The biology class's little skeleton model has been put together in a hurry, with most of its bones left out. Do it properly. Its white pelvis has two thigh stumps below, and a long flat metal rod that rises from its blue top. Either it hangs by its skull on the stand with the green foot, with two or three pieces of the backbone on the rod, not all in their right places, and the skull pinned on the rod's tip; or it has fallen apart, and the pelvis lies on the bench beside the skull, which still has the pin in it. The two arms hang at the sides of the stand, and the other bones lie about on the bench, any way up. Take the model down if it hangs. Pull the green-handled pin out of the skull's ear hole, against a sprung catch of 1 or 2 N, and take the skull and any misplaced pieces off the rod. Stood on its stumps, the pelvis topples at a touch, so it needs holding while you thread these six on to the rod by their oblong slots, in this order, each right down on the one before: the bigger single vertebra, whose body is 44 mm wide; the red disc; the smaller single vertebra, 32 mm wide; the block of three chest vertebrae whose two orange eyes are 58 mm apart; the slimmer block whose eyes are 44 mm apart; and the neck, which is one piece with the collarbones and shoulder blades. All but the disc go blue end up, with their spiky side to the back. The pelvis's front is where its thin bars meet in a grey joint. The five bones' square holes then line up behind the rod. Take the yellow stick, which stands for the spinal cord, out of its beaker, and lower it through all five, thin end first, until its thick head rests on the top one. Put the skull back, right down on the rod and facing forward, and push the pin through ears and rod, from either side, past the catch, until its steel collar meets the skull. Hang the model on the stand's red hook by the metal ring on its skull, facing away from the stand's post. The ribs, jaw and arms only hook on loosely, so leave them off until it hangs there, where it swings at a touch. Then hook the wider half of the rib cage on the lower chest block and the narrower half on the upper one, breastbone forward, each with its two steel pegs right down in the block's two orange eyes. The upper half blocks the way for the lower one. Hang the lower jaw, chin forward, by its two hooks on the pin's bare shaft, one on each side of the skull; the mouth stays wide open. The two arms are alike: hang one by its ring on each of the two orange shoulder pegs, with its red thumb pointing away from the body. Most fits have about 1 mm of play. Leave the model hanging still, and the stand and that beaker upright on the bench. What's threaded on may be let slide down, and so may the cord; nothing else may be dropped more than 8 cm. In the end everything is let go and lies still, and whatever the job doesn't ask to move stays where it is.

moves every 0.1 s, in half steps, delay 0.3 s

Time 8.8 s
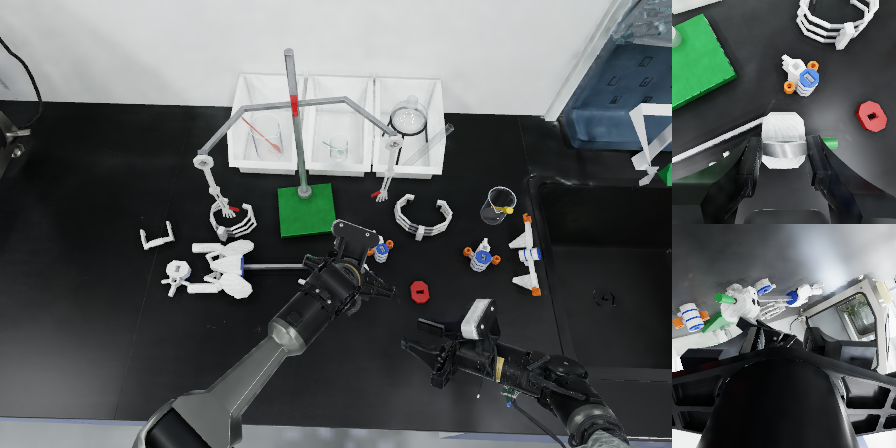C563 R532682296418538542444458429034 L511695328520587546592500460035

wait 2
L501478498
L501456498
L490444481497512501490
L478440464497522501490
R479508509 L464452445496532500490
R463516519 L459464436496536498490
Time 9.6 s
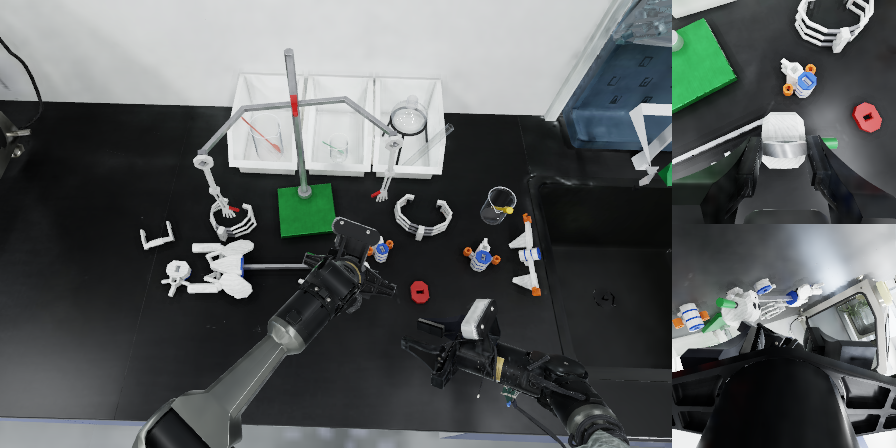C563 R532682296418538542444458429034 L511693328521587546591500459035

R466516518 L472474454499528497490
R461520518 L483484468500520496490
R463520519 L489490474500512496490
R462520521 L490494477500510496490
